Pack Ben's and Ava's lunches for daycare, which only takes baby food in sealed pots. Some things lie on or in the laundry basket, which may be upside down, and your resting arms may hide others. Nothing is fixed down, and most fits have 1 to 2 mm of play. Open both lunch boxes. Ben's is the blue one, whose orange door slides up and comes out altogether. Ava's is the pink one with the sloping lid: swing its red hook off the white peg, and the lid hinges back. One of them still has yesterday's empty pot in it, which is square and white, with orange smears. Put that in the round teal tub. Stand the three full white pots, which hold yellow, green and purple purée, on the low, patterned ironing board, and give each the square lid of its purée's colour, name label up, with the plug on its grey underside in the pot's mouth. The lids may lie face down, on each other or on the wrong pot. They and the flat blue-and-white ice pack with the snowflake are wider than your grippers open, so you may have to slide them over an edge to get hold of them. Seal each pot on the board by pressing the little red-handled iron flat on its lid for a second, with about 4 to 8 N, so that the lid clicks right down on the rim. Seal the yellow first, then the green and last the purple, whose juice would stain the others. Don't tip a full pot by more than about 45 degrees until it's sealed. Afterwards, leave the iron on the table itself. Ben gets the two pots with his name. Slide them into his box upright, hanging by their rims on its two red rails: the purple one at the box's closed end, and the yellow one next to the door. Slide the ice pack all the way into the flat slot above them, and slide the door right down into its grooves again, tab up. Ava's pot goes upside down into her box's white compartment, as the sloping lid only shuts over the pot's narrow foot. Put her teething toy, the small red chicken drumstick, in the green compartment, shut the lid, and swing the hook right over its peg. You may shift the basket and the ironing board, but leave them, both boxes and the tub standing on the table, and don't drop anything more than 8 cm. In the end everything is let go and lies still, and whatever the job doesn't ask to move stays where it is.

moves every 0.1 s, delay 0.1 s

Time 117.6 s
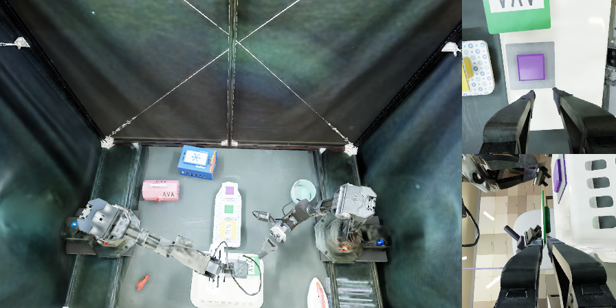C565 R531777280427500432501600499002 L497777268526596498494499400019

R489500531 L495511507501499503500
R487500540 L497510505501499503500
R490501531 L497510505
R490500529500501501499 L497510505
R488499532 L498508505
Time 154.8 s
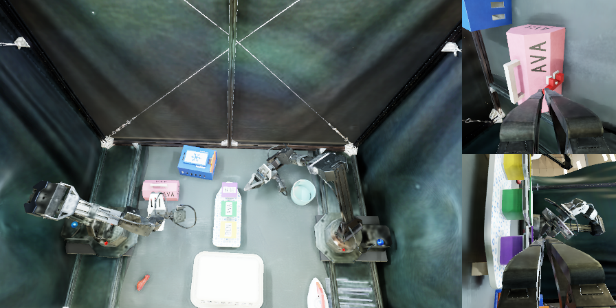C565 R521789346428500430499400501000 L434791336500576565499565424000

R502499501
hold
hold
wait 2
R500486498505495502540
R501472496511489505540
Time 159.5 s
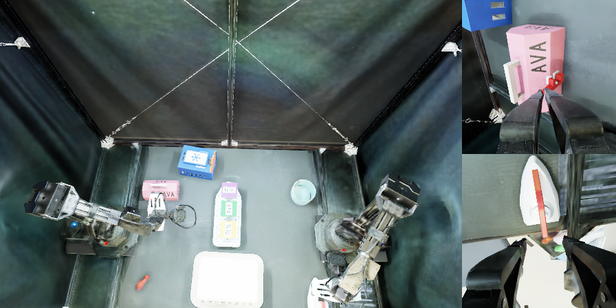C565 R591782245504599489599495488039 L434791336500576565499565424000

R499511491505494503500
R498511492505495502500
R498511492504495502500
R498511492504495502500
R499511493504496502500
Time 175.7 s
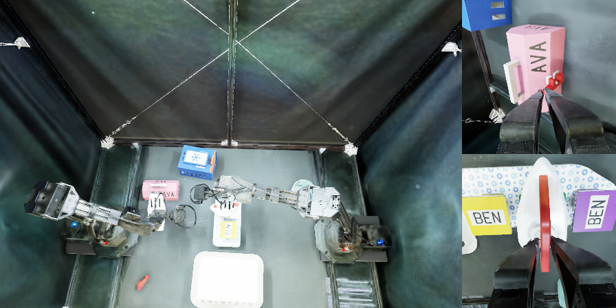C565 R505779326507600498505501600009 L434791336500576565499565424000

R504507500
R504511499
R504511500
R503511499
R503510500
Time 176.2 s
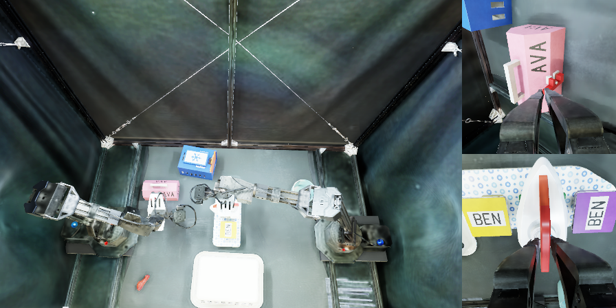C565 R505779326506600498505501600009 L434791336500576565499565424000

R502509500
R500507500499499500491
R501508500
R501508500
R501507500
R501507500
R501508500
R501508499
R501508499
R501507500
R501508500
R501508499
R501508500
R501508499
R501509500
R501507500
R501508500
R501509500
R501509499
R501509500
R501507500
R501493501500500500491
R501478501500500501491
R501480516
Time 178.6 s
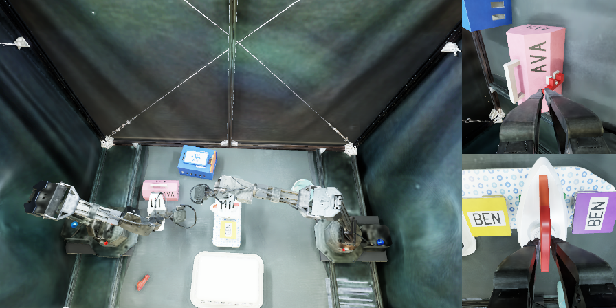C565 R505777326506600498504502600009 L434791336500576565499565424000

R500487531500500500491
R501494543
R502495544
R500495537
R499498527
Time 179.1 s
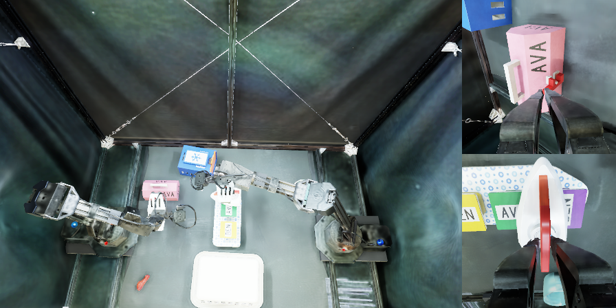C565 R505775340507600498505502600009 L434791336500576565499565424000

R500501520
R500502514
R500500508
R501499503
R501501501
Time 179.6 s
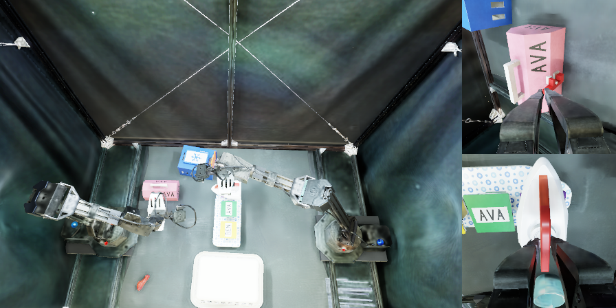C565 R505778347507600498505502600009 L434791336500576565499565424000

R502503500
R502501500
R502502500
R503504500
R503505500
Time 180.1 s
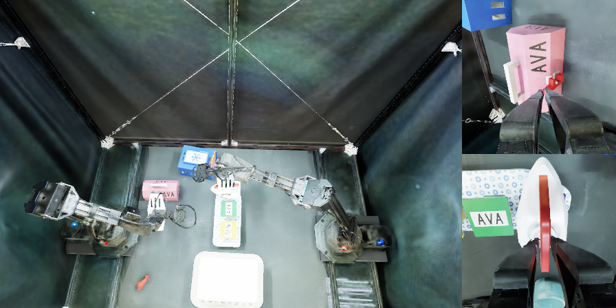C565 R505779347506600498505502600009 L434791336500576565499565424000

R503504500
R503504500
R501506500
R500509501
R500508501
R500508501
R500508501
R500508501
R501508501
R501508501
R501508501
R501508501
R500508500
R501508500
R501508500
R501508500
R501508500
R501508500
R501508499
R501508500
R501508500
R501508500
R501508500
R500492499500500500491
R500475497501499501491
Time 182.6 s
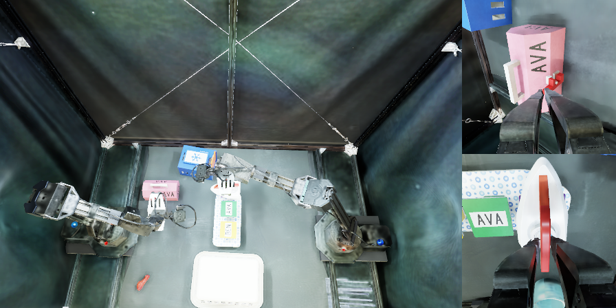C565 R505779347506600498505501600009 L434791336500576565499565424000

R509474486500503501491
R519478476500508501491
R515481478500506502491
R517487474500507503491
R522493471500510502491
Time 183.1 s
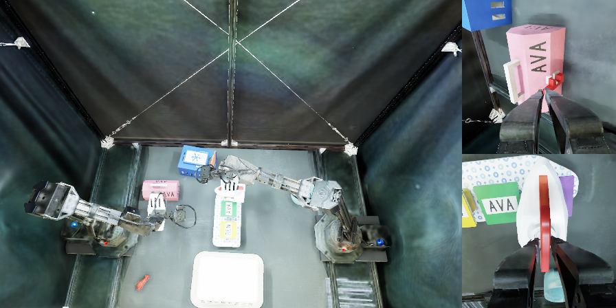C565 R511775341507600498513501599009 L434791336500576565499565424000

R525495470500511502491
R525493467500511502491
R526492465500511502491
R528494464500512502491
R520495473500507502491
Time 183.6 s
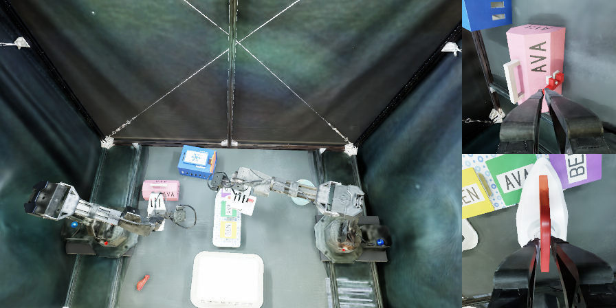C565 R521774328506600497533501595009 L434791336500576565499565424000

R519495474500507502491
R524495471500510501491
R528496466500512501491
R519496474500507501491
R520498475500507501491
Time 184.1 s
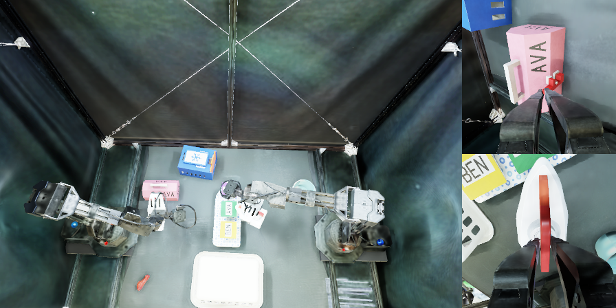C565 R529773318505600497545501589009 L434791336500576565499565424000

R524499472500510501491
R528498466500512501491
R520499475500507501491
R521500475499507500491
R524500473499510500491
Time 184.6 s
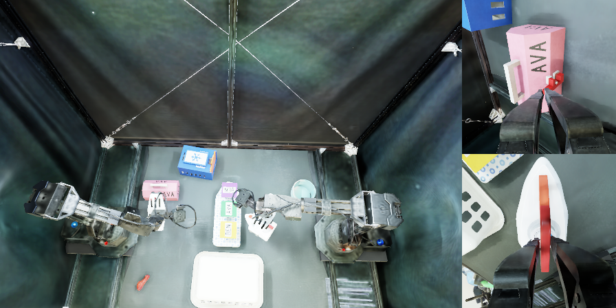C565 R538773307504600496558501582009 L434791336500576565499565424000

R528500467500512500491
R520501475500507500491
R521501475500507500491
R525502474500510500491
R529501468499511500491
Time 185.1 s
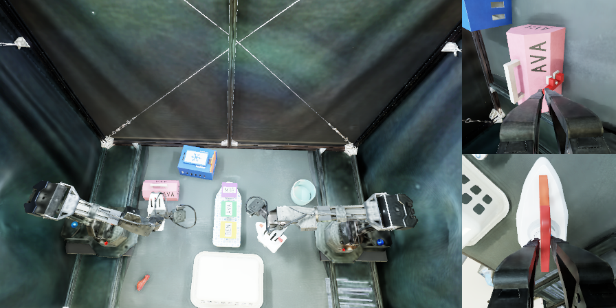C565 R547773296503600496570501571009 L434791336500576565499565424000

R521502476499506499491
R521503476500507499491
R524503474500510499491
R529503468500511499491
R521503478500507499491
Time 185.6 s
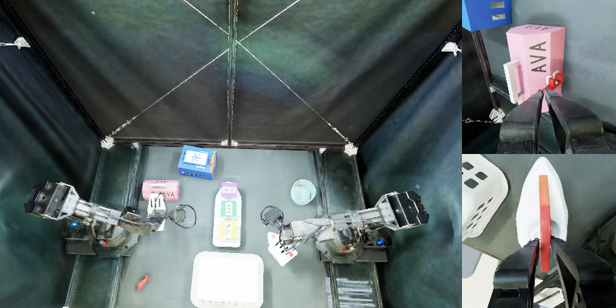C565 R558772283502600495582502557009 L434791336500576565499565424000

R521503478500507499491
R524504475500510499491
R530504468500510499491
R522504477500506499491
R521506479501506499491
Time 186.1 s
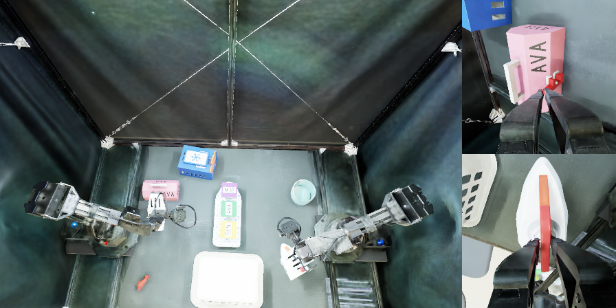C565 R567772271500600494589503545009 L434791336500576565499565424000

R523509477501510499491
R529510470501510498491
R521509479501506498491
R520513482501506499491
R521518480501510499491
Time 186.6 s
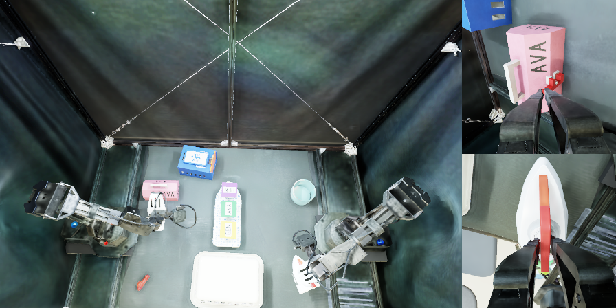C565 R575774262500600494595502532009 L434791336500576565499565424000

R527523474501510499491
R520518483501506498491
R517523485502506498491
R517529485502510498491
R522534480502511498491
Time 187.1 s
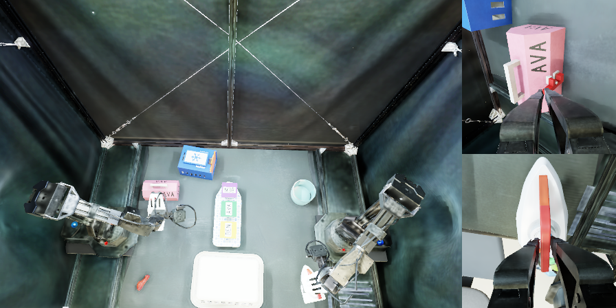C565 R583781251499600492599502514009 L434791336500576565499565424000

R516526487502506499491
R515526490503506499491
R514528491503508499491
R515528489502508498491
R513522493502505498491
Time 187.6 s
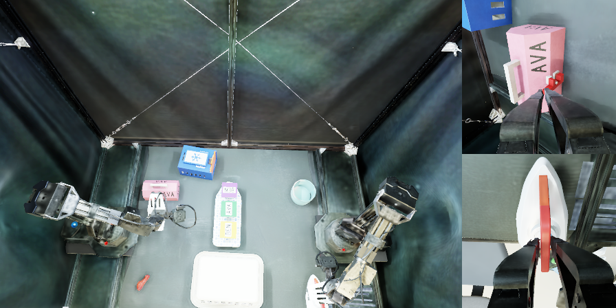C565 R588790245498600492600502502009 L434791336500576565499565424000

R510520499503502498491
R509520504504501499491
R508520505504500499491
R508518506503500498491
R506513505503500498491
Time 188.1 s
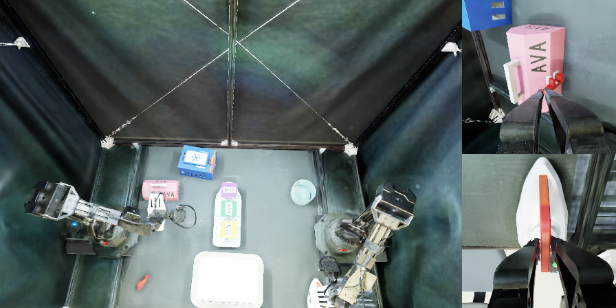C565 R591797242498600493600502498009 L434791336500576565499565424000

R505513505503500498491
R504513505
R505513505
R505510506
R504508506
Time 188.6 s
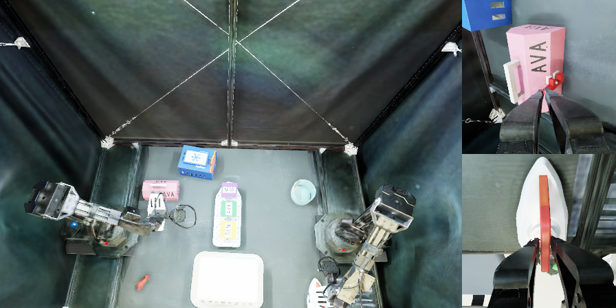C565 R591799242498600493600501498009 L434791336500576565499565424000

R503507504502500499491
R501505503
R501505503502500499531
R502505504502500499531
R502505503501500499523
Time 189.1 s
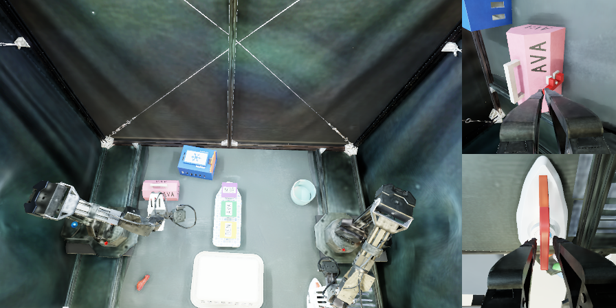C565 R591799242498600493600502498034 L434791336500576565499565424000

R502505503502500499505
R502505504
R502504504
R502504504
R502503503
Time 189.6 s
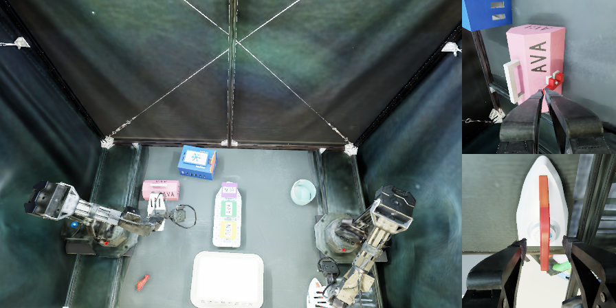C565 R591799242499600494600501498038 L434791336500576565499565424000

R502503503
R501502502
hold
hold
hold
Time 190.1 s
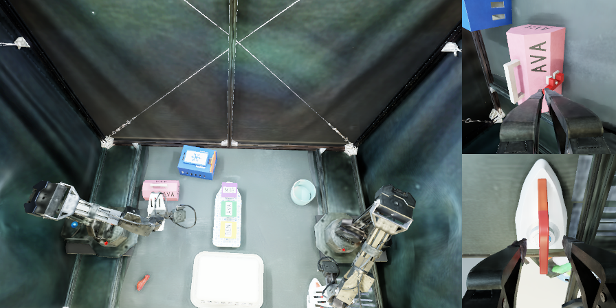C565 R591800243499600495600501498038 L434791336500576565499565424000

hold
L499508504
L498516509501500501500
L497521512
L496522513
L497513508500500500500
L499504503500500499500
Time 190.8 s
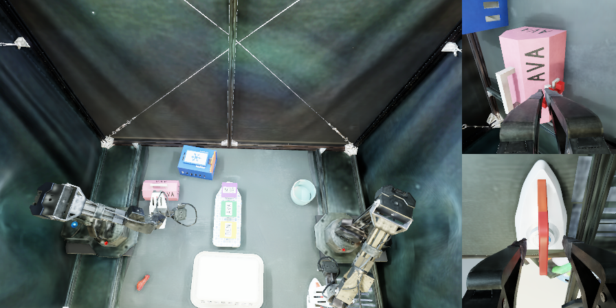C565 R591800243499600495600501498038 L434798340500576565499565424000

L493501500
L487501500
L484502500
L483502500
L483503499
